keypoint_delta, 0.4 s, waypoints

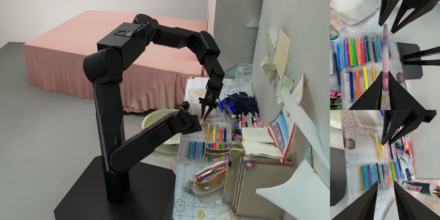R 145 926 1194, 56 71 43, 83 -49 -28, 34. L 187 935 1297, -32 81 -50, -93 -18 32, 11. Base. Camera 1067, 0 56 83, 100 0 0

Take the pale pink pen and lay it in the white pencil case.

R507509505496503501503499499 L500500500510502497490499504 B500500500
